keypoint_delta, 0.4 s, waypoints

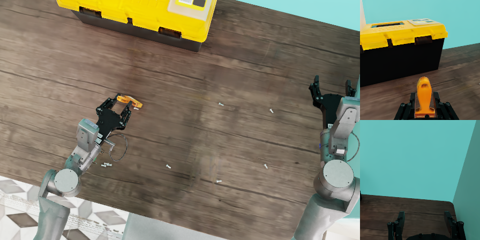R 378 1070 321, 14 27 95, 99 0 -14, 70. L -155 1183 302, 53 14 84, 84 2 -54, 31. Camera 1325, 0 98 21, 100 0 0

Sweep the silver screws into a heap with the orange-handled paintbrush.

L494500439440499538489501499
